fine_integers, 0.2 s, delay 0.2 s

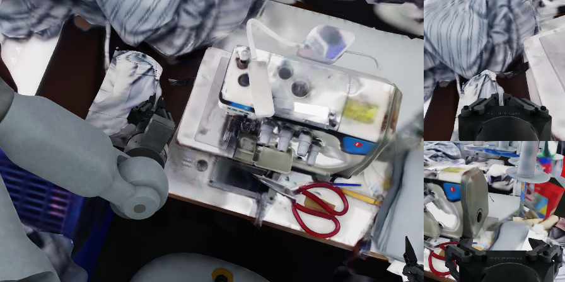R 309 -327 187, 80 25 -55, 29 -96 0, 102. L 436 254 97, 72 21 -66, -3 -94 -33, 9. Camera 120 33 1145, 24 8 -97, 30 -95 0
30879,-32744,18714,-26156,-3917,-14156,10180,43570,25362,9672,-26079,2308,-11100,903

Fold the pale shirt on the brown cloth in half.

30878,-32744,18713,-26156,-3917,-14156,10180,43485,25262,9011,-26029,2306,-11006,0
